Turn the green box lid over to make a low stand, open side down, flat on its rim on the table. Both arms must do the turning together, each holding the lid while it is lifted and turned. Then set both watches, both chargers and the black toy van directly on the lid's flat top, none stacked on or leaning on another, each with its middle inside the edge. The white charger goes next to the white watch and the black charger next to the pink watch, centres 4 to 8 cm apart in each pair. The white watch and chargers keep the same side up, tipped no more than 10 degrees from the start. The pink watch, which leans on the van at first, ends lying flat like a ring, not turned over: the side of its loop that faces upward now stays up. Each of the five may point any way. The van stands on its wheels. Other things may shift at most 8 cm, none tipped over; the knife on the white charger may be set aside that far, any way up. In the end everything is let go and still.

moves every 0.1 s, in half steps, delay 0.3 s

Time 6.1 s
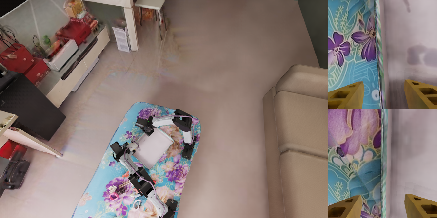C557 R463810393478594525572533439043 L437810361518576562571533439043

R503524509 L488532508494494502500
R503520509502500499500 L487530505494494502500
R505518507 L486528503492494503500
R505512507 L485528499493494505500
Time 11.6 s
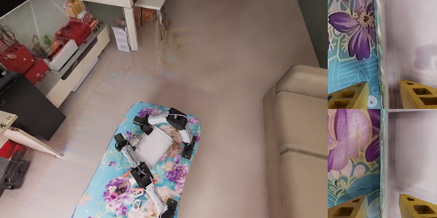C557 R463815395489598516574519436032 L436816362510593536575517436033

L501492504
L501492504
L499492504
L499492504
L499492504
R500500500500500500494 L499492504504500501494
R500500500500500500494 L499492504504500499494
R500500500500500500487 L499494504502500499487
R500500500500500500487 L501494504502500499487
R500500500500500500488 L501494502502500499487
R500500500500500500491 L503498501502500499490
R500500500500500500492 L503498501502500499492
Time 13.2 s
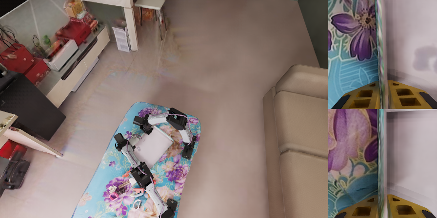C557 R463815395489598515574518436007 L436815362510593536576516438007

L497498503503504503500
R511490496499500496500 L506488492497504499500
R523476492497500491500 L512478481492504496500
R521446495499500490500 L512448479492504496500
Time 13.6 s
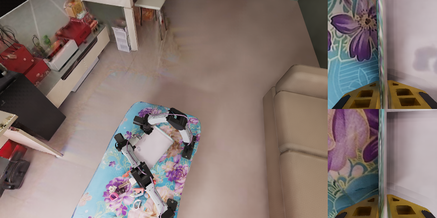C557 R464815395490598515575517436007 L436815362510593536577516438007

R516418498502498493500 L509422482493502498500
R498386511510498505500 L482384510511500513500
R482364521519498517504 L458356536525498527504
R475348519530494530500 L460344531535496539500
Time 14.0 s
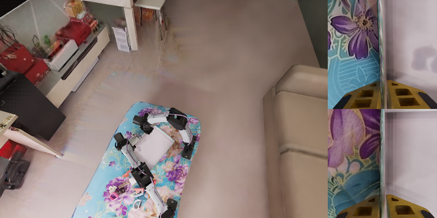C557 R465811394493599512575513435005 L437811361512593534577513438005

R478338510536490540500 L470334517539494544500
R482344496538486546500 L482338498541490549500
R472338493541482556500 L480330490543484557500
R464344494543480561500 L475338490547482562500
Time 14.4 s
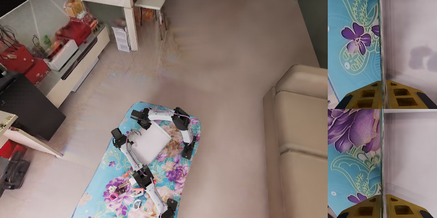C557 R460793398484596522573526437004 L433793365501590543575528440003

R458354496544478565500 L473348490546482564500
R456364495545478567500 L473362490546482564500
R451364494546476569500 L473366489547480566500
R452364490545476573500 L476368485547480568500
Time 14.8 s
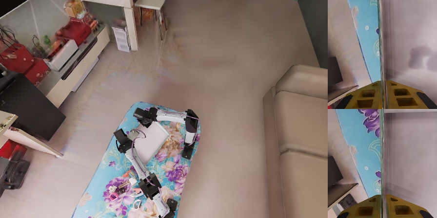C557 R458773396462585535568552448004 L433773362478579557569554451003

R451362488544476578500 L477366483546480571500
R456368484543478578500 L481372481544480571500
R460370482543478578500 L484376478544482571500
R465378480540478577500 L489386476543484567500
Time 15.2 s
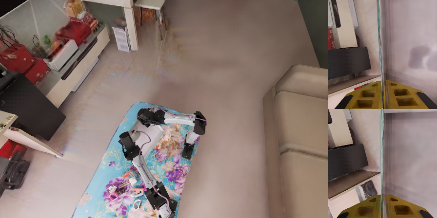C557 R454761395439566544555575464004 L432760359455560566555577467003

R471382478540480577500 L494392477541486568500
R477388478538482576500 L498398477539488567500
R484392478538484576500 L502402476538488565500
R490394478535484575500 L506406475535490564500
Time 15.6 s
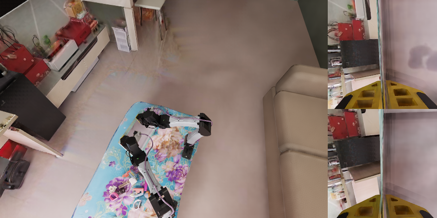C557 R450755394421541546535591479004 L431754356437537569534592482003

R496394478534486573500 L512410474535492562500
R501398478534488573500 L514414474534494560500
R503406480532490572500 L512422474531494557500
R507428485529492564500 L512446479529496551500
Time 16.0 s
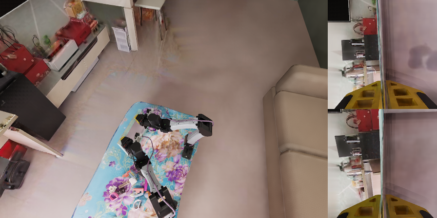C557 R448753393413517545514598490004 L431751355428514568513599493003

R512446487529496558500 L514466485527500546500
R516466490526498548500 L515486488522502537500
R518482490523498541500 L516498490520502531500
R518488491520500533500 L516504492516504526500
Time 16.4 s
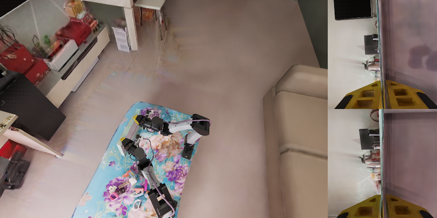C557 R446752391409493542491600499004 L430750352425491566490599502003

R516494492519500525500 L516508492512504521500
R516486490518500521500 L516498492510504518500
R514488491514500514500 L515498495507504514500
R514486493512500511500 L515494495504504511500
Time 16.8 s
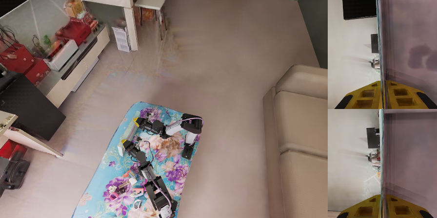C557 R445758391410485541485599501004 L430757352425485565484599504003

R514486493512500509500 L515492495501504510500
R514486493509500507500 L515492495501504508500
R514486493509500507500 L513492495501504508500
R513486493508500506500 L513490495501504508500
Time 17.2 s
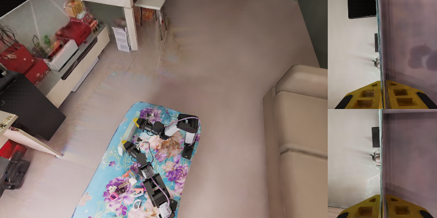C557 R445759391411480541480598504004 L430758352426481564481598507003

R513486493508500506500 L513492495501504508500
R513486493508500506500 L513492495501504508500
R513486493508500506500 L513492495501504508500
R513486493508500506500 L513492495501504508500
R512486492508500506500 L513492495501504508500
R508486493508498506500 L511492494500504506500
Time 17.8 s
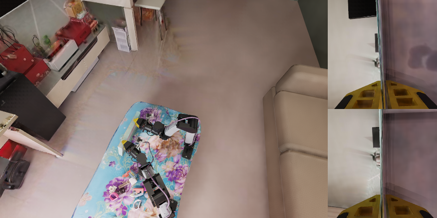C557 R446759391411480541480598504004 L430758352426480564480598507003

R505486496508500504500 L508490497500504506500
R503486497506500504500 L506490498
R503486497506498504500 L506490498
R503486497506498504500 L506490498
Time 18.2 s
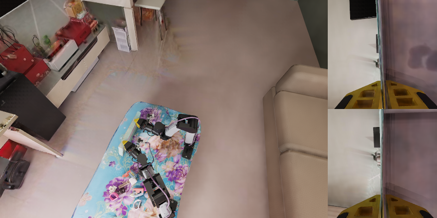C557 R447759391411479541479598505004 L431758351427479565479598508003

R503486497506498504500 L506490498
R503486497506498504500 L504490499
R501484497506500504500 L504490499
R501486496505500502500 L504492499
R501488496505500502500 L502492499
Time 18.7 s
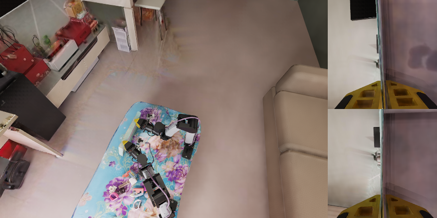C557 R447759391411479541479598505004 L432758351427479565479597508003

R501488497505500502500 L502492499
R501488497505500502500 L503492501
R501488497505500502500 L504492501
R501488497505500502500 L502492499
R501488497505500502500 L502494499
R501494497506500504500 L502500499501502502500
R503500497506500506500 L504508499503502503500
R494548500500500487500 L499544503492500494500
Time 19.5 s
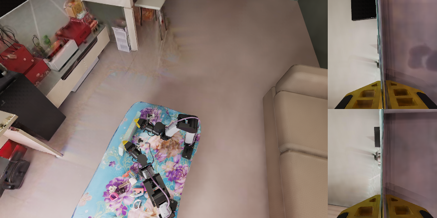C557 R447759391411478540478597506004 L432758351428478565478597508003

R487598505495500468500 L492580507481498483500
R496594501488500449520 L499574503473498467521
R508596499482502432520 L508572499464498453521
R525578493474502422532 L522560490461498437533
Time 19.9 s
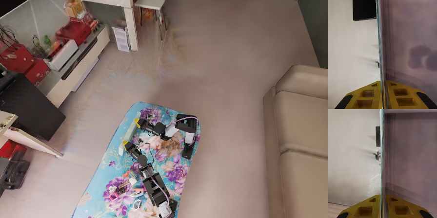C557 R447760390411476540477597507004 L432759351428477565477597509003

R540552488470502421520 L535540479465496430520
R541534485467502425530 L535522473468492427530
R542524487464504428521 L529498468475488428521
R542540487461506427529 L525494468479486429529
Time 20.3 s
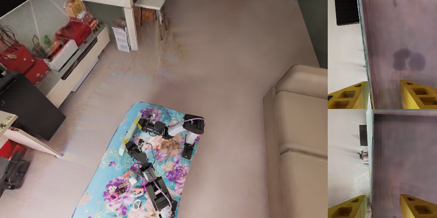C557 R450763389408496540498600505038 L435764352428497569492600496038

R542552487461506425519 L526502465479484429519
R544558487463506430510 L527520467480484431509
R544560487464508434500 L527528469483484434500
R545572488467510442494 L529538468486486441494
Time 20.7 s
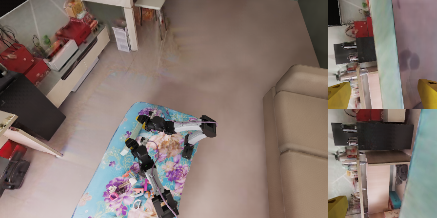C557 R453757388411524538524597496076 L440761350432527568522596484076

R545580488471510447494 L528546471489484446494
R547578490476512462487 L524546477496482463487
R543566491481514477487 L519538483503480478487
R547558490489514500487 L528536484512482498487
